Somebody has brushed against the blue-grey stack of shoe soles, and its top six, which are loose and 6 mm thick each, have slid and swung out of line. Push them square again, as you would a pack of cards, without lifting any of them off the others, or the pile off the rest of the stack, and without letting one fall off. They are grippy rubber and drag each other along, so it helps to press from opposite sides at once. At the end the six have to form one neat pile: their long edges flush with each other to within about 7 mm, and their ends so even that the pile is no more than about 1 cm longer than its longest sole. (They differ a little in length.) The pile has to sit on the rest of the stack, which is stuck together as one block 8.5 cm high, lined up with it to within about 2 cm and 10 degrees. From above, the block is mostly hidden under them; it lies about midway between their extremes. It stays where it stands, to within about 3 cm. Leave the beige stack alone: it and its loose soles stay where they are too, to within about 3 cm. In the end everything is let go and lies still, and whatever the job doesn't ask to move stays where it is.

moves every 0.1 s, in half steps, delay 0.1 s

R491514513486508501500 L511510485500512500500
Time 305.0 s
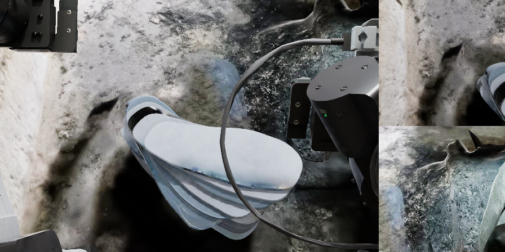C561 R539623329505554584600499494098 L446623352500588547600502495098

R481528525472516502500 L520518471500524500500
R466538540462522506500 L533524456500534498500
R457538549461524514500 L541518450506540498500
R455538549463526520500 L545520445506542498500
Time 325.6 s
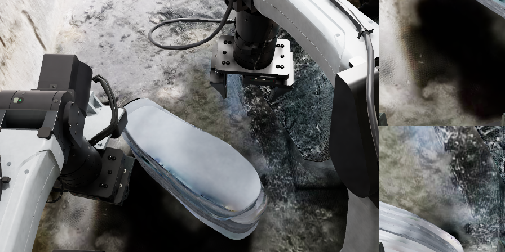C561 R513669355497600492599502487072 L462673318509599511596494472071

R475560487460546502500 L502546504522546505500
R477562481460546504500 L504544506524546503500
R477560479460546504500 L508540508524548501500
R474556471462546506500 L517534513524546499500
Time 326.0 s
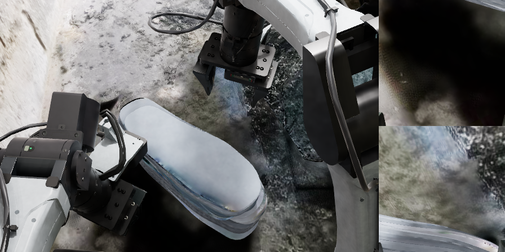C561 R507677359490598481594503466073 L466682314517597518586495450073

R470554466464546508500 L521530521524546497500
R475538451468534504500 L525516525518532501500
R486528435470522500500 L525502525512518503500
R496526428470512496500 L522492529510504507500
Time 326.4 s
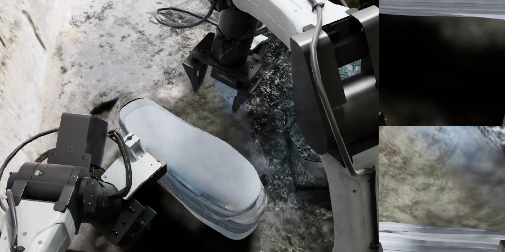C561 R502682361479595478585507448073 L472687313527594522572496430073

R498522428474506494500 L510494529506494508500
R500514432478502493500 L498494534505488510500
R502510434480500493500 L492492539507486512500
R504504436482500493500 L492486543509486512500
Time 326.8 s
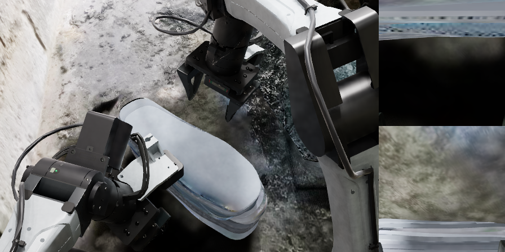C561 R499684358478594475583504444073 L477687313529594519568494427073

R504500438482500495500 L493482549513486509500
R504496438484500495500 L493478552515486509500
R507496442484500495500 L493476552515488509500
R511498445484500495500 L491474551515490509500
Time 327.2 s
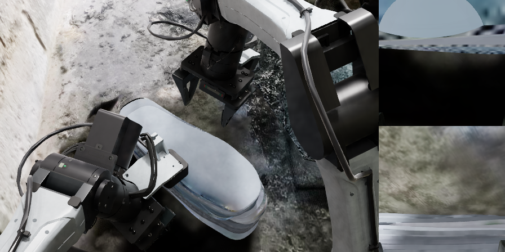C561 R497684356479594474583503444073 L478688313529594517568493427073

R513500447484500495500 L489474549517490509500
R515502449484500495500 L487474549517490509500
R517502449484498495500 L487474549517490509500
R515502449484498495500 L487474549519490509500
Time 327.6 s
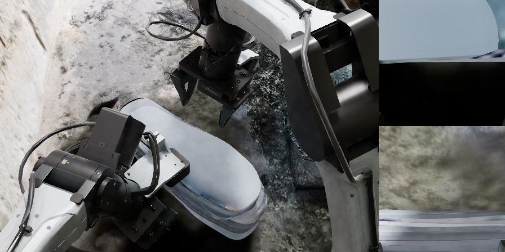C561 R497683355479594474583503444073 L479688314528594518569493428073

R512502459488498497500 L486482537514492507500
R506502474492498498500 L487492521508494508500
R505500486 L491496513504496504500
R504500494 L494498508
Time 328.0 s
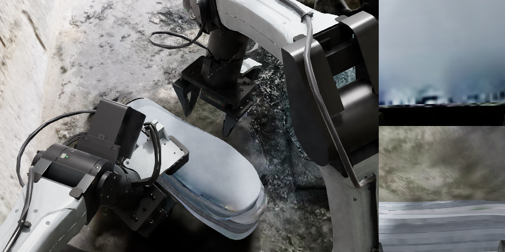C561 R498683350480593469583499444073 L478685319524594524571500429073

R502500496 L496498504
R502500498
hold
hold
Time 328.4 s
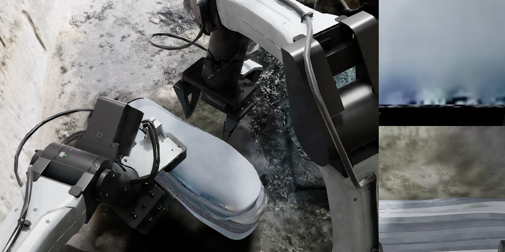C561 R498683350480593468583499444073 L477685319524594525572500430073

hold
R496494492 L508492506
R491490484 L515482511
R487486481500500498507 L519478515500502500507
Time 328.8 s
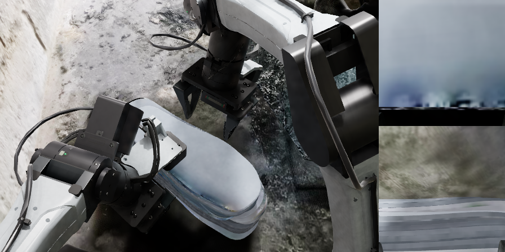C561 R498683349480593468583499445073 L477684320524594525572501431073

R487486483500500498507 L519478513498502500507
R491494490 L512486505
R494496492500502498507 L510488501498500500507
R495496490500502498507 L510490497496502502506
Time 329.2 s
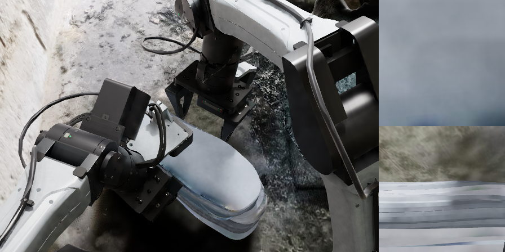C561 R496681346481593468585499447081 L480681323525593526571501430081

R495494490 L510490499
R493494490498504500506 L510490501500500500507
R493496488496504500506 L512490503502500498507
R491496490 L514492501
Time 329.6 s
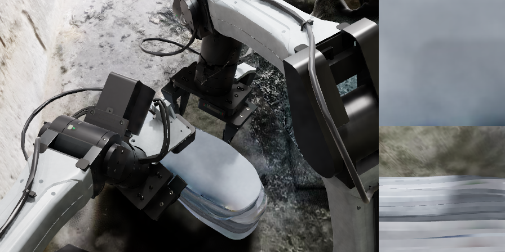C561 R496680345481593468584499446090 L480679324523594525571502429090

R487496489496504504507 L518490501500498494506
R485496485494504504507 L522486503502496492506
R485496487494504504500 L520488503500498492500
R485498489496502504500 L518490501500498492500
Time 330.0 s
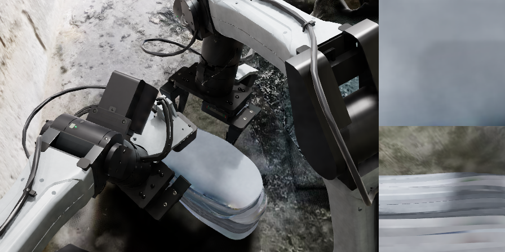C561 R496680344481593468584498445097 L480679324522594526571503430097

R485498489496502504500 L518490501500498492500
R485498489496502504500 L518490501502498492500
R485498489496502504500 L516490503502498492500
R485498489496502504500 L516490501502498492500
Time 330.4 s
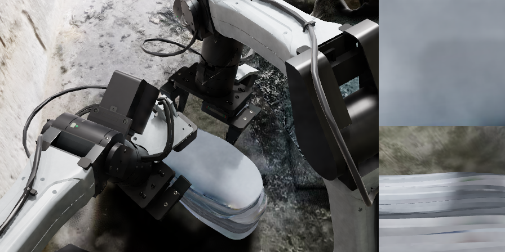C561 R496680344481593468584498445098 L480679324521594525571503430097

R485498491496502504500 L516492501502500492500
R487498491494502504500 L516492501502500492500
R487498491494502504500 L516492501502500492500
R487498491494502504500 L516492501502500492500
R487498491494502504500 L516492501502500492500
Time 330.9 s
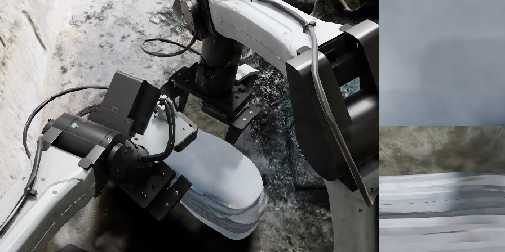C561 R496680344481593469583498445098 L480679324521594525572503430097

R488498493496502504500 L516492501501500490500
R488498493496502504500 L516492501499500490500
R487498491494502504500 L516492501499500490500
R487498491494502504500 L516492501501500490500
R488498493496502504500 L516492501501500490500
R488498493496502504500 L516492501499500490500
R502500508498502502500 L497496488498500492500
R517500523500504502500 L481498475496498494500
R524490531502504500500 L474480461500500492500
R534482540506502496500 L467468452
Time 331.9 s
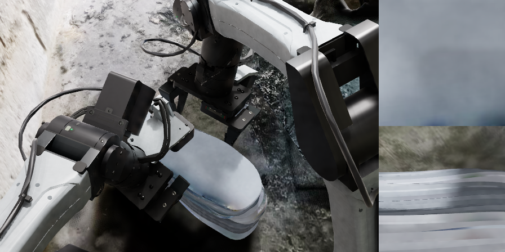C561 R496679344480592467583499444098 L479677323523594526573501432097

R539474548512500491500 L472446466506506496500
R541470554519500489500 L477430485510506495500
R545476555519500489500 L482438497508508496500
R551472551521498487500 L482444499506508496500
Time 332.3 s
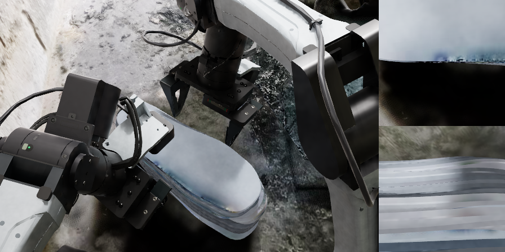C561 R496675344478591466582498443098 L475666319526592530575500434097

R553468549523498485500 L482446499504510498500
R553466547525498485500 L486450499504510498500
R549472547525498485500 L492470498502512498500
R549476545523498485500 L494480496500510498500
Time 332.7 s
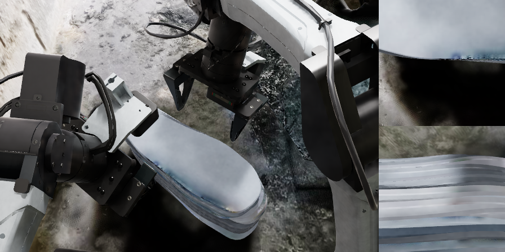C561 R498671345479592468582499443098 L472655320529589534575501434097

R549480543521498485500 L494482494498510500500
R549480543521498485500 L494482496498508500500
R547480543523498485500 L494486496500508500500
R547480543521498487500 L494490496498506500500
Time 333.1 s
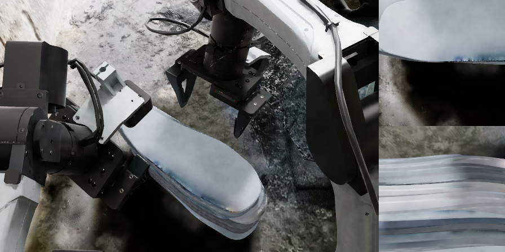C561 R500669345481593469583499444098 L471650321531588536574501433097

R547482543521500487500 L494492494498506500500
R545484543519500487500 L496494494496506500500
R545484543519500485500 L496496494496506500500
R545484541519500485500 L496496494496506500500
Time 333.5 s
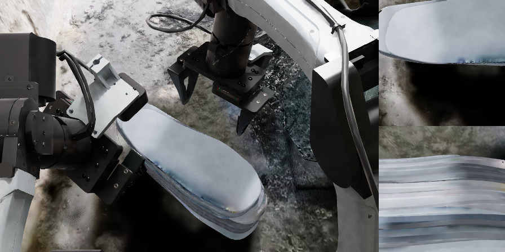C561 R501667345481594471582499443098 L470647321531588537574502433097

R543486544519500487500 L496502492
R541488542519500487500 L498506492496504500500
R541490542519500487500 L500510492496504500500
R541490542517500487500 L498510492496504500500
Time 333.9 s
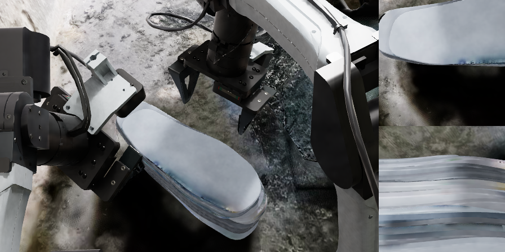C561 R501666345482594472583499444098 L470646321532587537574502432097

R541492542517500487500 L498510492496504500500
R541492542517500487500 L497510490496504500500
R536496534515498487500 L500510492496504500500
R525500523511496489500 L500508494
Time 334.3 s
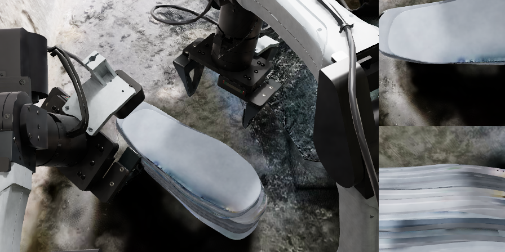C561 R503665348483595475582500443098 L470646321533587536573501432097

R517500515508498492500 L500508496
R511500509504498494500 L500508496
R504500506 L500508496
L500508498
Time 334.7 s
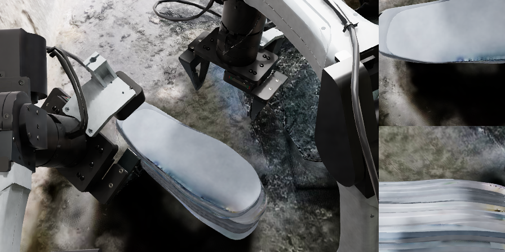C561 R506665350487597479583499444098 L470646321533587536572501431097

R500504498 L500508498
R500504498 L500504498
R500504498
R498504498
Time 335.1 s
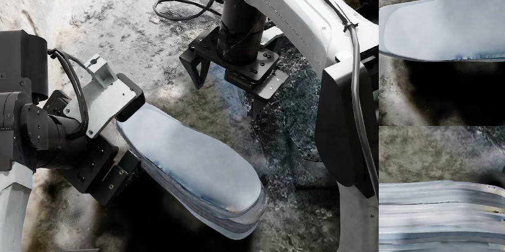C561 R506664350488597480583499444098 L470647320533588535572500431097

R498504498
R498504500
R498504498
R498504500
R498504500
R511504489504488498500 L491506511492486506500
R523504479508474496500 L479512519487470511500
R536504466512464493495 L470518530483458515496
R544498461518458493495 L464516538483452517500
R548492459520454493488 L462514542483448517488
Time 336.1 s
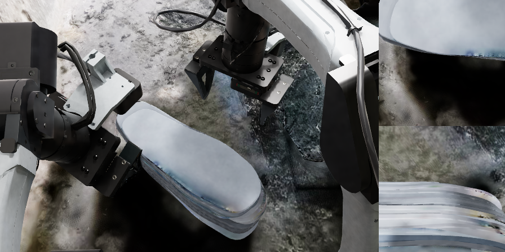C561 R509666347491598480588498453095 L468650323526592530580497440095

R547494455520452493491 L461512546485446517490
R545498453520452493484 L463506550487446517483
R545500449520452493488 L463504554489448517487
R543500447520450493481 L465504558489448515480
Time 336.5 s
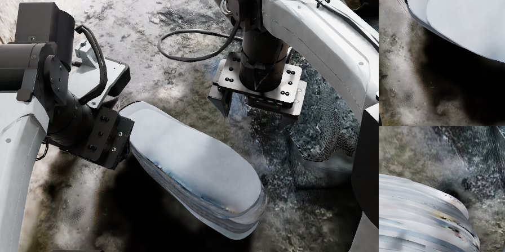C561 R516665340497599488596500473076 L463656329513597519592495462075

R543502445520450493486 L467504560489448513485
R541504444520450495481 L470506562489448511480
R539504442518450495487 L474506564489448511486
R533506440518450497482 L474506566488448509482
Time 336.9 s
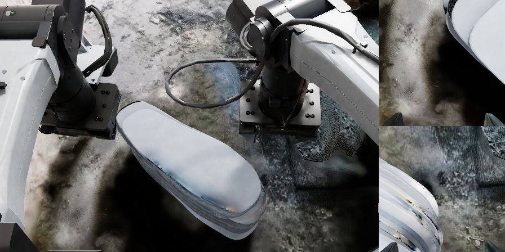C561 R522664332499600498600501495050 L459661337505600507599496485047

R529508440518452499488 L476508566488446509488
R520510437518452499487 L480510563488446507486
R514512437518452499492 L483512559486446505491
R506516438516452501492 L489516557486448503492
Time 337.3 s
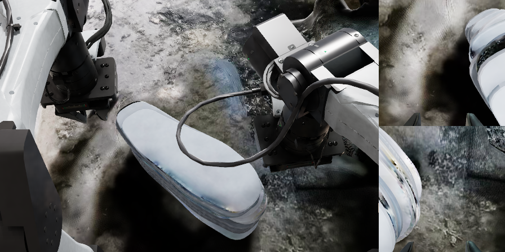C561 R526663322497600508598501519030 L457665346503600496599497510026

R502520440516454501500 L495520554486448501495
R497530448516456501500 L503520550486448499500
R493538454516456503500 L507520548486446497500
R494548462514458503500 L511522543486446495500
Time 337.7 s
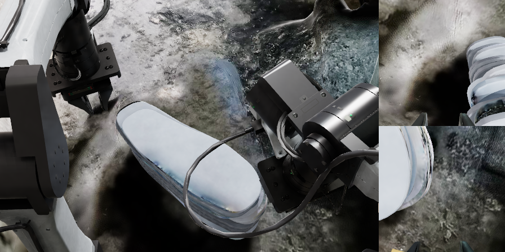C561 R525665312491598516590501543025 L455671353506599485594500534020

R494552466512458503500 L510524541486446493500
R494552472512458503500 L510526533485446491500
R495550476510458503500 L510524527487450489500
R497540482506468504500 L507514522494462492500
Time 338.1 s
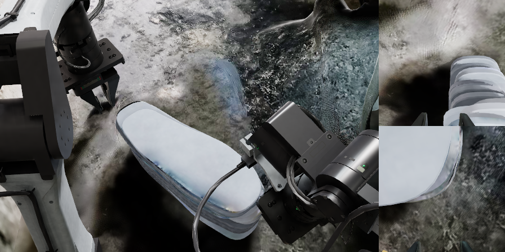C561 R523671308484596522580500560025 L456678357515596476582501557020

R497538484504470504500 L505510522496466492500
R495536486504470506500 L503510522498470494500
R497536484502472504500 L501514520496470494500
R497532486502474504500 L501514518498474494500
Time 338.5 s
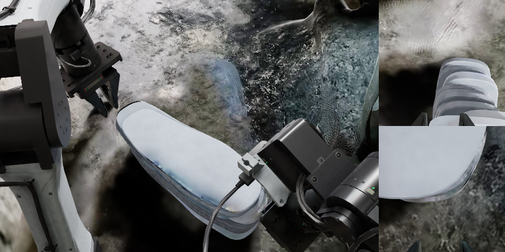C561 R523675307478594524570498571025 L457680358524593474572501570020

R494524492500482504500 L507508512500482496500
R490518499498488502500 L510504503500490500500
R486516501498494502500 L514504497498494500500
R492518498 L512502497
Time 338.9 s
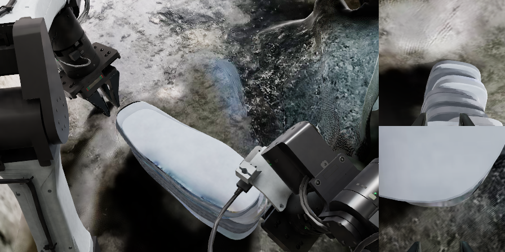C561 R521676307474593525564498576025 L457682358529592475565500576020

R496516494 L508500502
R498514494 L504498504
R500514494 L504498506
R500514494 L504498506
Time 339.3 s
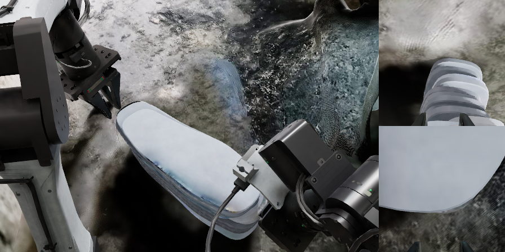C561 R521677308474593524564498577025 L457682358530592474564501577020

R498514492 L504498504
R500514492 L502498502
R500510494
R500506496
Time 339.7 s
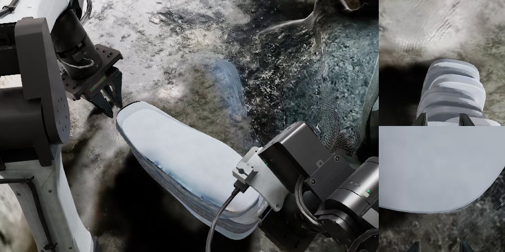C561 R521678307474594523564498577025 L458682358529592474564501577020

hold
hold
hold
hold
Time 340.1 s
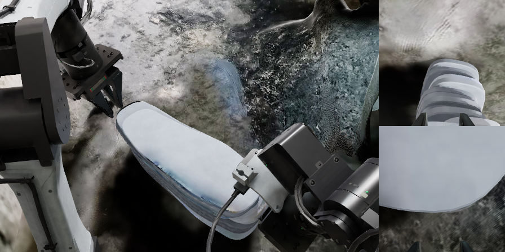C561 R521679307474594523564499577025 L458682358529592475564501577020

R492498506 L504496498
R485496513 L510496493
R483496515 L514496491
R483494515 L513496489
R481488517 L510498491
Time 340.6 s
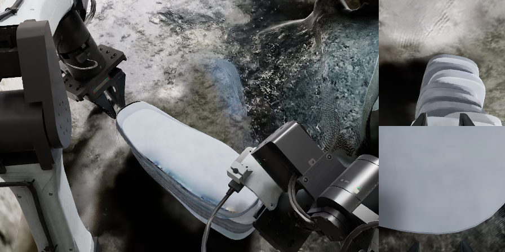C561 R519679308474594522563499577025 L460682357529592475565501576020

R481484519 L510498491
R481480521 L508498494
R479474523506502504500 L510498491
R479472525506502504504 L510498491
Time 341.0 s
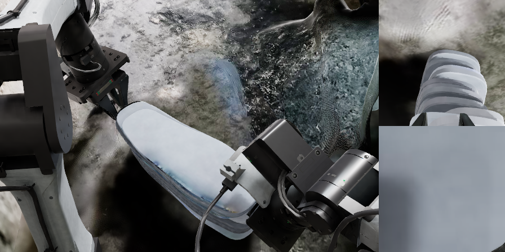C561 R517680309475595520563500578025 L461682356528593476564501577020

R479472525506502504500 L511498489
R481472523506502504500 L513498489496500496500
R479470525508502506500 L515498489496500494500
R481470525508500506500 L515498489496500494500
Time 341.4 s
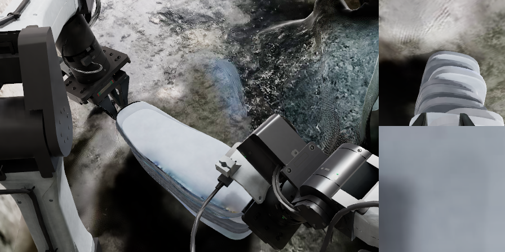C561 R516680309475595520564501577028 L461681356527594477564501577020

R481472525510500505500 L515498489496500494500
R481470525510500507500 L515498489496500494500
R481472525510500507500 L515500489496500492500
R481472525510500507500 L515500489496500492500
